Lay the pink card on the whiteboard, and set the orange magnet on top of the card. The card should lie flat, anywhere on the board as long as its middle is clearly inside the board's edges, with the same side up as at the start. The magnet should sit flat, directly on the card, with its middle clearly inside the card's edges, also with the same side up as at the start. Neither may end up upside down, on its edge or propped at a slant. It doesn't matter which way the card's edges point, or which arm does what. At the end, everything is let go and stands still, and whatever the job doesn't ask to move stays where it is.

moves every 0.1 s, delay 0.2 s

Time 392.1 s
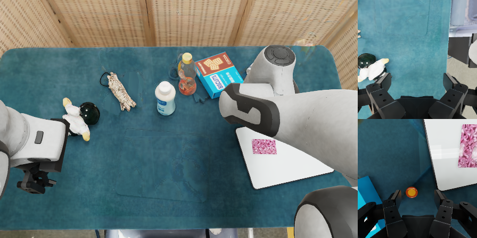C570 R557706336501600501497501400056e556571243 L429648277500600498497498400085e428563160

R495510505
R497509502
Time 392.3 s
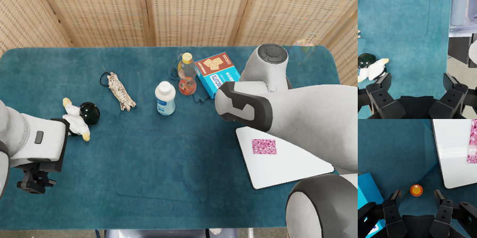C570 R555709338501600501497501400056e555573247 L429648277500600498497498400085e428563160

R497508502
R497507502
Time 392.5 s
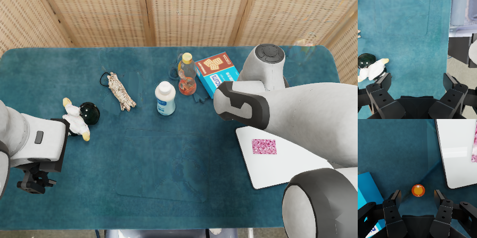C570 R555711339501600501497501400056e555574248 L429648277500600498497498400085e428563160

R497506503
R497506504
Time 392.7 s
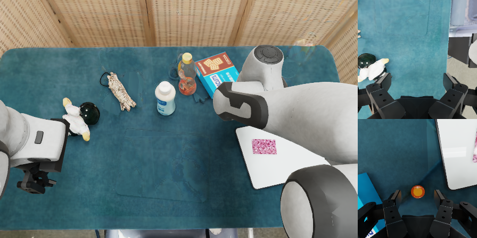C570 R555713339501600500497500400056e555575249 L429648277500600498497498400085e428563160

R496506504
R497504503
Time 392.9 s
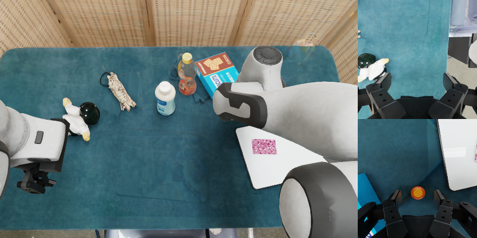C570 R555714339501600499497499400056e555576250 L429648277500600498497498400085e428563160

R497501503
R497499502
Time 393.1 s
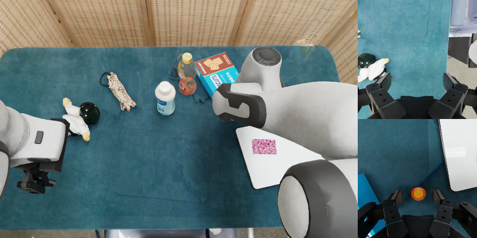C570 R555715339501600499497499400056e555577251 L429648277500600498497498400085e428563160

R497497502
R497496502
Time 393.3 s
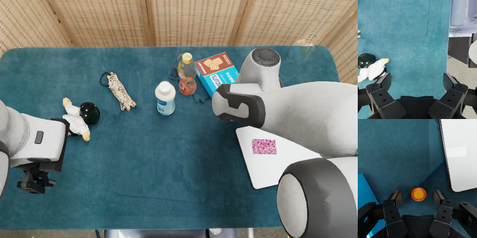C570 R555716339501600499497499400056e555577252 L429648277500600498497498400085e428563160

R498496502
R498497502
R498497501
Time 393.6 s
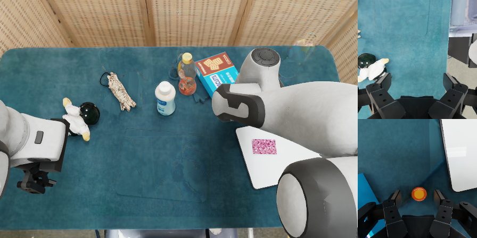C570 R554716339501600499497499400056e555577252 L429648277500600498497498400085e428563160

R499498500
R499498499
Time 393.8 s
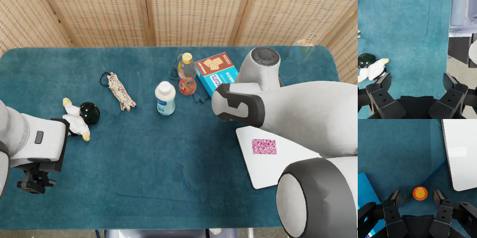C570 R554716340501600500497500400056e555577252 L429648277500600498497498400085e428563160

R500499498
R500499498
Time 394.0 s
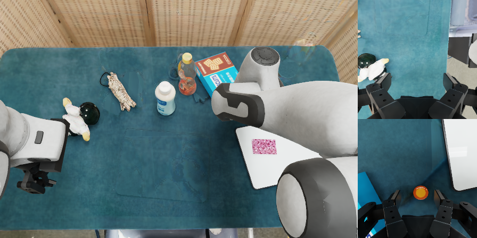C570 R554716340501600500497500400056e555577252 L429648277500600498497498400085e428563160

R500499498
R500499498
R500499498
R500499498
R500499498
R500499498
R500499498
R501499498
R501499498
R501499498
R501499498
R501499498
R501499498
R500502499
R499505500
R499507501
R499509502
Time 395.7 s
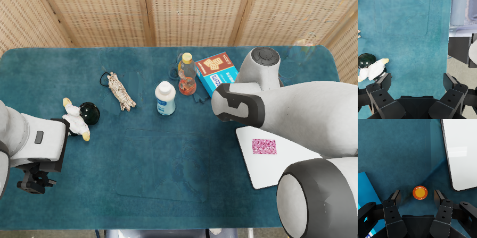C570 R554716340501600500497500400056e555577252 L429648277500600498497498400085e428563160

R498512503
R498513504
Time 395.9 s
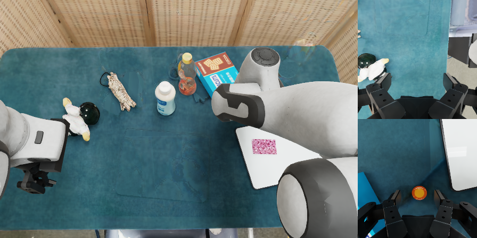C570 R554716340501600499497499400056e555577252 L429648277500600498497498400085e428563160

R498515505
R498518506
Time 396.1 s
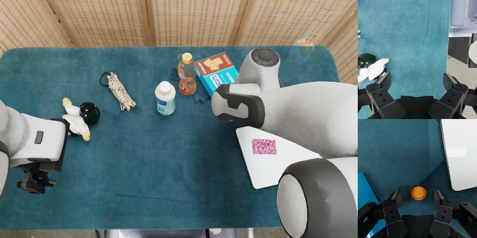C570 R554716339501600499497499400056e555577252 L429648277500600498497498400085e428563160

R498518506
R499519506
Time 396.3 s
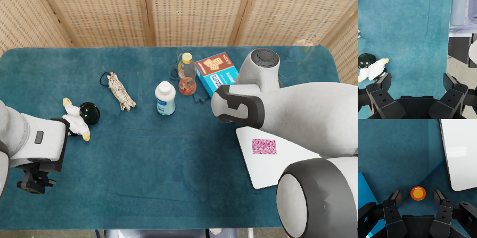C570 R554717339501600499497499400056e555577252 L429648277500600498497498400085e428563160

R499519506
R499518507
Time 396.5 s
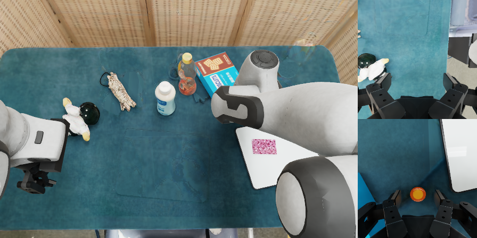C570 R554718339501600499497499400056e555578252 L429648277500600498497498400085e428563160

R499519507
R499519508
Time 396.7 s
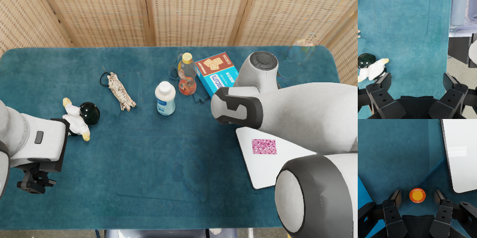C570 R554719339501600499497499400056e555579253 L429648277500600498497498400085e428563160

R499518508
R499520508
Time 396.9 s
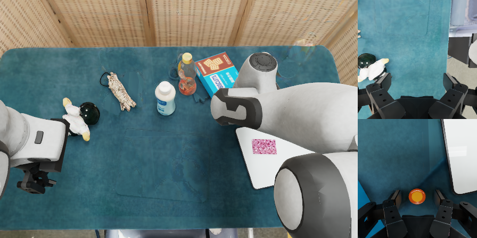C570 R554721339500600499497499400056e555579253 L429648277500600498497498400085e428563160

R500500500
hold
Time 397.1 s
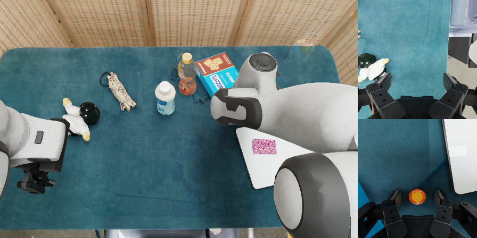C570 R554721339500600500497500400056e555579254 L429648277500600498497498400085e428563160

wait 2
R500500501500500500490
R500499501500500500490
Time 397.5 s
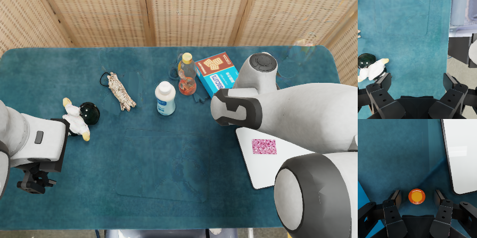C570 R554721338500600500497500400056e555579253 L429648277500600498497498400085e428563160

R500498501500500500479
R500499499499500500489
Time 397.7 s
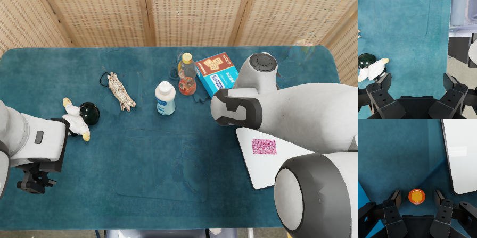C570 R554720339500600500497500400051e555579253 L429648277500600498497498400085e428563160

R500500499499500500460
R500500499499500500464
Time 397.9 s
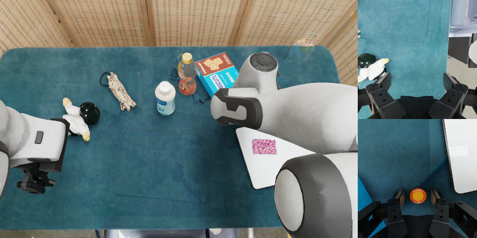C570 R554720339500600500497500400041e555579253 L429648277500600498497498400085e428563160

R500501499499500500465
R500502499499500500473
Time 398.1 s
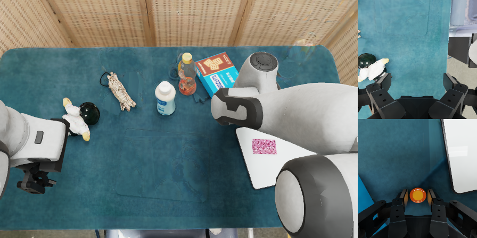C570 R554719339501600500497500400031e555579253 L429648277500600498497498400085e428563160

R500502499499500500473
R500502499499500500473
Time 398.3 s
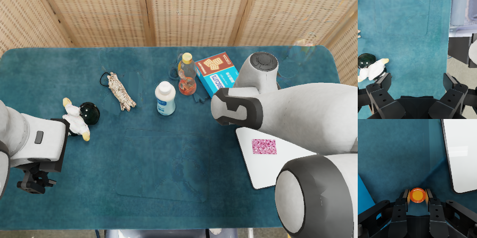C570 R554719339501600500497500400027e555578253 L429648277500600498497498400085e428563160

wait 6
R500489499
R501475499
R510458489
R518442481
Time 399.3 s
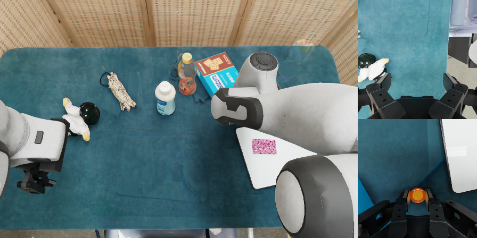C570 R554719338501600499497499400027e555578252 L429648277500600498497498400085e428563160

R526446470
R530457460
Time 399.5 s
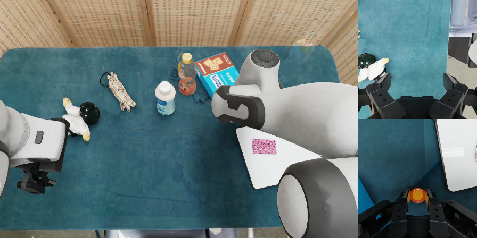C570 R555715337501600497497497400027e555576250 L429648277500600498497498400085e428563160

R531471455
R522483463
